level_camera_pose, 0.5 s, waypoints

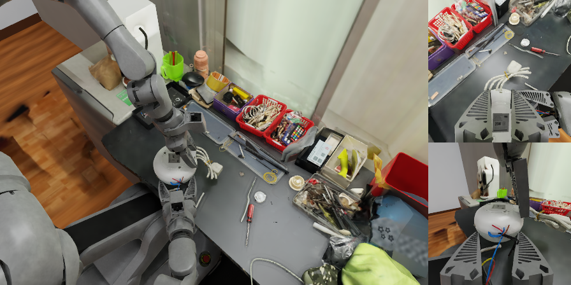R -120 917 459, -15 37 92, 99 0 16, 101. L -63 856 517, 28 96 1, 4 -1 -100, 56. Camera 955, 1 83 56, 100 -1 0
R470729365485537592599500516101 L484714379528596501504499400056

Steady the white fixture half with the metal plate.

R470729365485537592599500516100 L484714379528596501504499400076
